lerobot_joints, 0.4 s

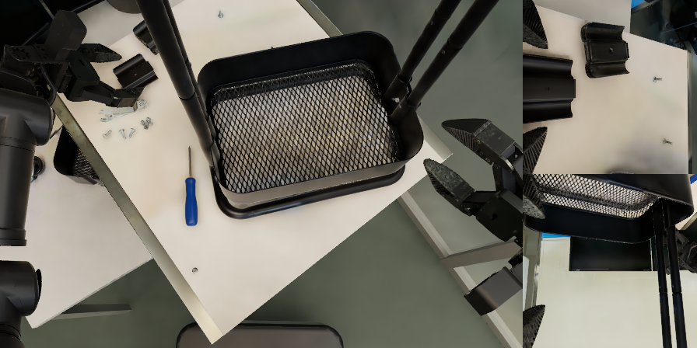R joints 3 -35 -28 -133 17 -22 58, 449 -217 276, 74 64 -20, 17 11 98, 95. L joints -57 31 -28 -53 1 31 -65, 680 271 7, 44 -56 -70, -79 -61 -1, 87. Camera 226 -4 806, 29 1 -96, 2 -100 0
{"right_j1.pos": 2.5, "right_j2.pos": -35.0, "right_j3.pos": -28.1, "right_j4.pos": -132.7, "right_j5.pos": 17.1, "right_j6.pos": -22.3, "right_j7.pos": 57.7, "right_grip.pos": 100, "left_j1.pos": -57.1, "left_j2.pos": 31.2, "left_j3.pos": -28.5, "left_j4.pos": -52.9, "left_j5.pos": 0.6, "left_j6.pos": 30.9, "left_j7.pos": -65.3, "left_grip.pos": 92}

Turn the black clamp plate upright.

{"right_j1.pos": 2.5, "right_j2.pos": -35.0, "right_j3.pos": -28.1, "right_j4.pos": -132.7, "right_j5.pos": 17.1, "right_j6.pos": -22.3, "right_j7.pos": 57.7, "right_grip.pos": 100, "left_j1.pos": -57.6, "left_j2.pos": 30.8, "left_j3.pos": -28.8, "left_j4.pos": -51.2, "left_j5.pos": 0.4, "left_j6.pos": 29.6, "left_j7.pos": -65.6, "left_grip.pos": 50}
